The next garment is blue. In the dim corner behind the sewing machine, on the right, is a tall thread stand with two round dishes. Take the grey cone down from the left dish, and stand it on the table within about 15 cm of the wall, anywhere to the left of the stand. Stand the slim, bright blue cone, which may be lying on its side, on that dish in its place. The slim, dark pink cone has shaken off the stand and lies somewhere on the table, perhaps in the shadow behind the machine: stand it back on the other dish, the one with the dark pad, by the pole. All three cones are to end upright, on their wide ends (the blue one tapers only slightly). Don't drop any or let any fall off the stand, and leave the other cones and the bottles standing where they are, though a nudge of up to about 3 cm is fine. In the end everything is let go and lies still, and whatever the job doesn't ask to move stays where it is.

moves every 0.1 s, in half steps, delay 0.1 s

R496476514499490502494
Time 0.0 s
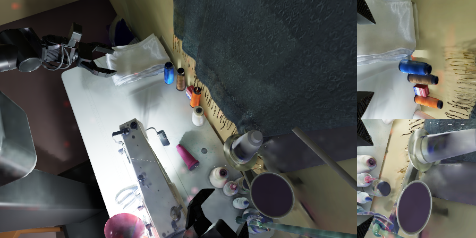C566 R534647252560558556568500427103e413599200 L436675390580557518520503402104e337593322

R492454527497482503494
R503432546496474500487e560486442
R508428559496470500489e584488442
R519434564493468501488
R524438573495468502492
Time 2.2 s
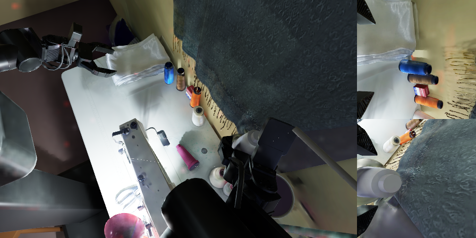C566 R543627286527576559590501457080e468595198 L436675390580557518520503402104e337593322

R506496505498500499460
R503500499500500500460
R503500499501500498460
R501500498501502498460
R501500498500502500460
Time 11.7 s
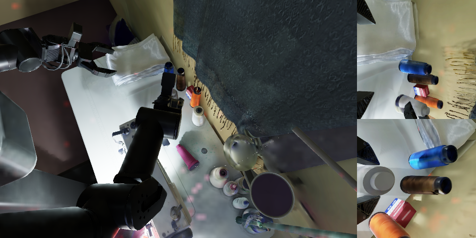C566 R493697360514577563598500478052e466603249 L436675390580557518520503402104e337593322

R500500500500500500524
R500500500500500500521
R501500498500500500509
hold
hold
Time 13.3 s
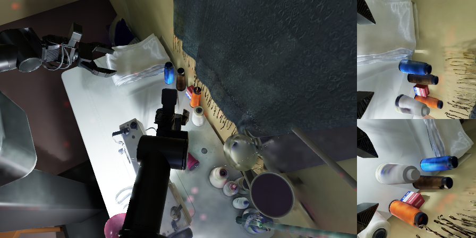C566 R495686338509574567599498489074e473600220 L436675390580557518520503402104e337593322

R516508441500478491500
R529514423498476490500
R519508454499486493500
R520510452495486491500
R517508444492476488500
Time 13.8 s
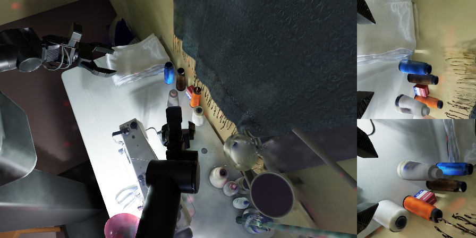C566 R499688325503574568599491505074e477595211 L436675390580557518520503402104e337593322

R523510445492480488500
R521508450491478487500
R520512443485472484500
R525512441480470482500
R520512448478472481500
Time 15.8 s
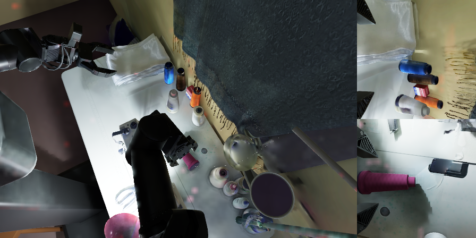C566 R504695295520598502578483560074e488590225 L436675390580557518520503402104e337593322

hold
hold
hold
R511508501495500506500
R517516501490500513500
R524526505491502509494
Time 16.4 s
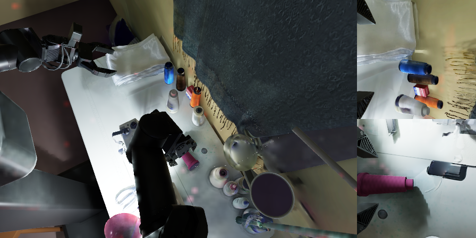C566 R504696294517599499579487560074e488590227 L436675390580557518520503402104e337593322

R522534506496502505494
R513542501499502502493
R507542499
R502544496
R503542497
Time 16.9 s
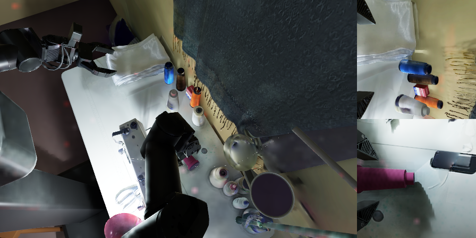C566 R509705295514599496580491560067e487592233 L436675390580557518520503402104e337593322

R501524498499500502460
R498508499499500502460
R499502502500500500460
R499500502500500500460
R499500502500500500460
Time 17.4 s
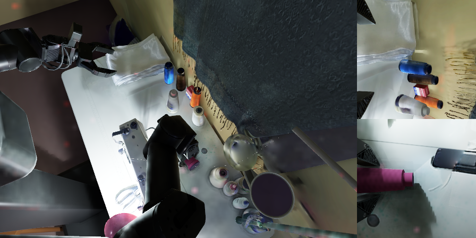C566 R509709294514599496580491560048e485593234 L436675390580557518520503402104e337593322

R499500502500500500460
R499478502
R499456502
R504442502
R508440502
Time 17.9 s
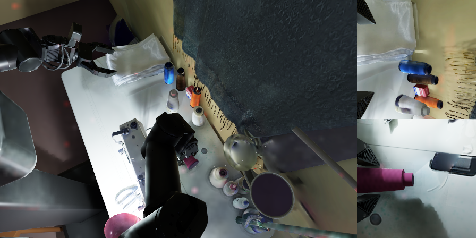C566 R508704295513599496580492560048e487592233 L436675390580557518520503402104e337593322

R505464503
R505486503
R503498497
R503498497
R503498497
R503498499
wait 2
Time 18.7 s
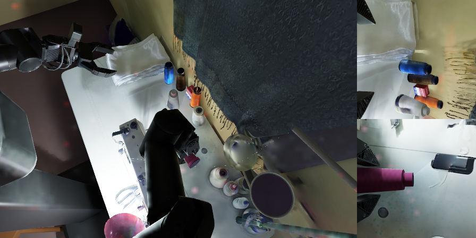C566 R508698295513599496580492560048e489589230 L436675390580557518520503402104e337593322

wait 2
R507492508509506500490
R512482517519512498490
R519474522527518495490
R514470526531520495490
R514464526534522494490
R512460526534522494490
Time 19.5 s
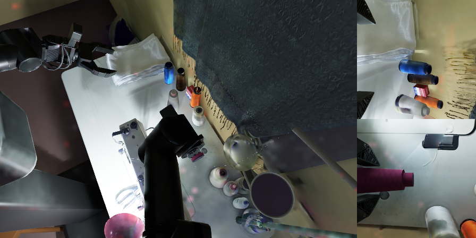C566 R513692301519597515585476546048e487591221 L436675390580557518520503402104e337593322

R511456523534522494490
R511452523535520492490
R511448523533520491490
R509446519533520491490
R509442519533520491490
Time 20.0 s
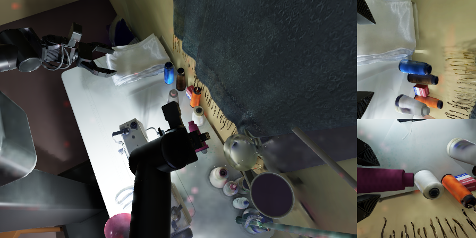C566 R518679308532586538588458520048e478594209 L436675390580557518520503402104e337593322

R508442515533522491490
R507436514534522489490
R506434511533522491490
R506432507533522491490
R506430505533522491490e433518478
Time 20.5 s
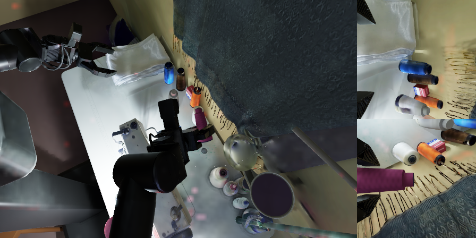C566 R522662312550568554584447490048e466597201 L436675390580557518520503402104e337593322

R503430503533522491490e429518482
R504430500533524491490
R506430496532524493490
R506428492532522493490
R511426485533524491490
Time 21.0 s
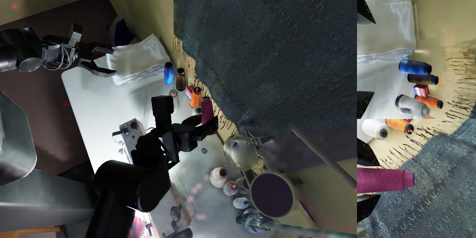C566 R524642313566546559574447458048e451600197 L436675390580557518520503402104e337593322

R514432480530526492490
R518436471529526494490
R523438464530526492490
R534448450530530492490
R540460442529530496490
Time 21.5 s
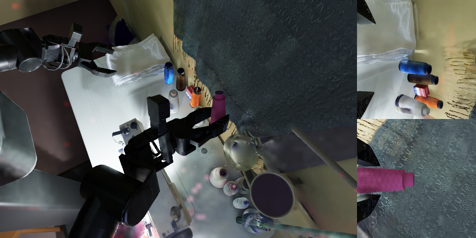C566 R530624306582524552557457430048e439601196 L436675390580557518520503402104e337593322

R543476436524528496490
R542484433520526496490e458504514
R532494444514522498490e465504514
R533498443514522498490
R538498438517522497490
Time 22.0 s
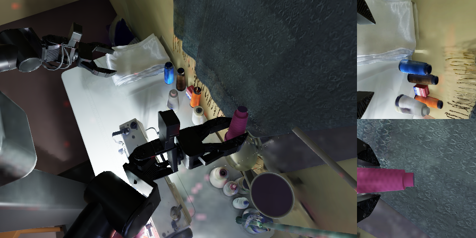C566 R539617292593511536538470413048e430602199 L436675390580557518520503402104e337593322

R538500436515522496490
R537504435514522498490
R537506434516524499490
R539506430517524497490
R540506433517522497490e514504502
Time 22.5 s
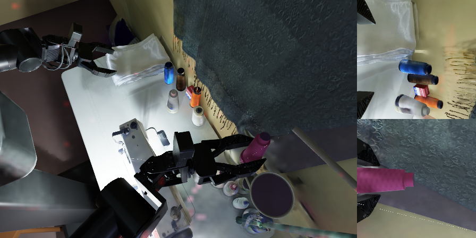C566 R549617277598504519520482404048e427603202 L436675390580557518520503402104e337593322

R541506435514522498490e522502499
R536504446511518496490
R529504456510514498490
R522506462509512500490
R520502467507510499490e520500494
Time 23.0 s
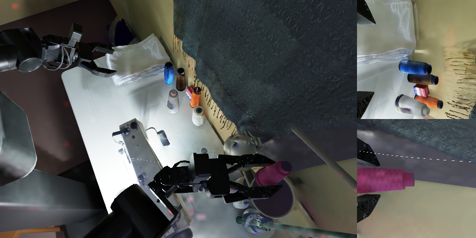C566 R557619264600501505505493400048e430604203 L436675390580557518520503402104e337593322

R516504474507508499490e523498489
R513502482503506497490
R509502485503506499490
R509502486503506499490
R509502485504506500490
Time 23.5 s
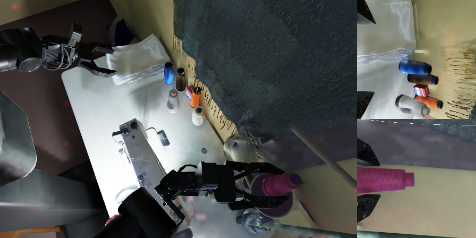C566 R560619259600500499499497400048e433604203 L436675390580557518520503402104e337593322

R510504483504504500490e515498492
R508502484504504500490e518496489
R503500493
hold
hold
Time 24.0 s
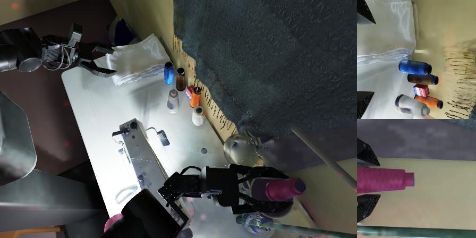C566 R562620256600500496496500400048e435604202 L436675390580557518520503402104e337593322

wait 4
R501514498
R502524496
R501530498501500503490
R499522502
R499516502
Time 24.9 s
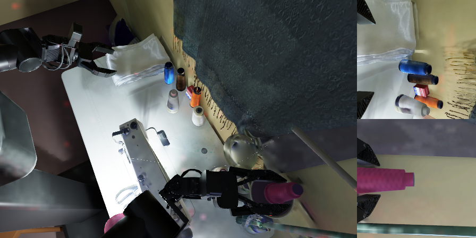C566 R562624255600501495495500400048e435604203 L436675390580557518520503402104e337593322

R499516502e511498496
R499516502e511498494
R499514502
R499514502
R499510502
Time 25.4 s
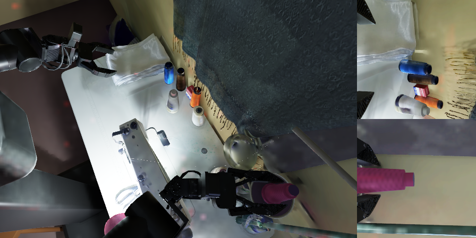C566 R562627255600501495495501400048e437604203 L436675390580557518520503402104e337593322

R499504502
hold
hold
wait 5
R500500500499500502514
R500500500499500502512
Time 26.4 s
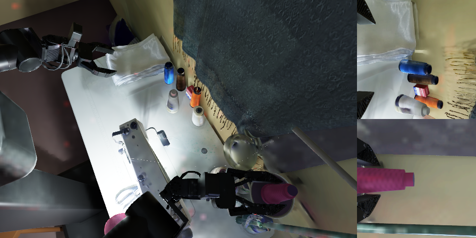C566 R562628255600501496496500400048e437605203 L436675390580557518520503402104e337593322

R500498500500500500510
hold
R499504497
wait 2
R473488501 L527512504499504497494
R448476502 L555524506500510496494
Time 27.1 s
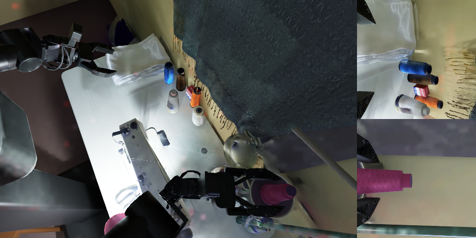C566 R561628255600501496496500400058e436604203 L437675390580557518520502402104e337593323

R459482503 L546516506500508496495e508512559
R457486502 L549514508500508496489e506510567
R444476498501500503500 L556526504501514498491
R440476501 L563524507500512496493
R460490473500500513500 L566518511501510494489
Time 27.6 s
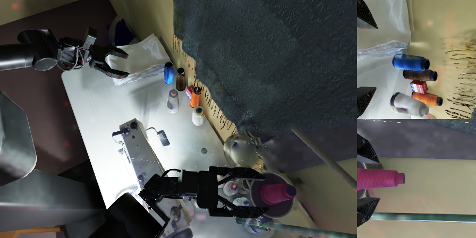C566 R549622255600502495495501400058e428601197 L449681391583554511512501401092e343598335

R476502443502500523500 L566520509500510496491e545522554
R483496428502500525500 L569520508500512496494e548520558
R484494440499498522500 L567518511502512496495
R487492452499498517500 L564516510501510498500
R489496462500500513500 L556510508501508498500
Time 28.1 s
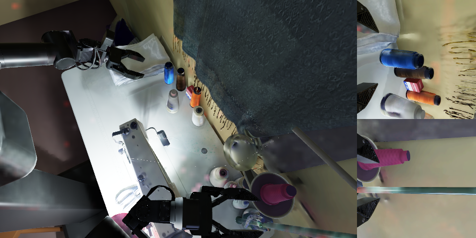C566 R544622242598522495495501400058e422591184 L464687392586552503503500400082e355604346

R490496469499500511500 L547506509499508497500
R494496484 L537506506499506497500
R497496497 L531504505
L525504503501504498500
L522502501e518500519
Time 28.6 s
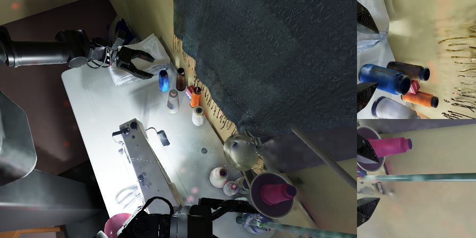C566 R542622237596528495495500400058e421586179 L473689394586551498498500400081e364606350

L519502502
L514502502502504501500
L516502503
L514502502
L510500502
